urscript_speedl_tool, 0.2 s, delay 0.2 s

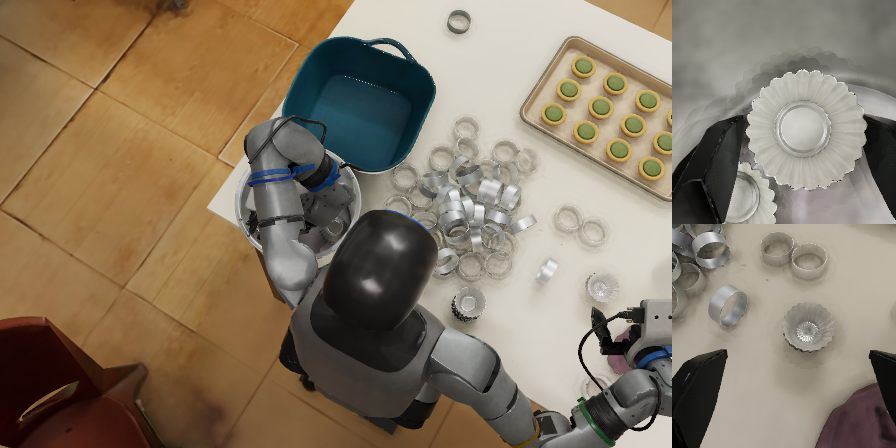R 457 1065 219, -5 62 78, 100 7 1, 82. L -127 1157 408, -59 79 16, 27 1 96, 63. Camera 1183, 0 94 33, 100 0 0

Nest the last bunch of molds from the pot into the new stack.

speedl(in_tool([0.000, 0.000, 0.000, 0.00, 0.00, 0.00]), a=5) # right
rq_move(0) # right
speedl(in_tool([0.003, 0.009, 0.003, -0.05, 0.00, 0.03]), a=5) # left
rq_move(216) # left
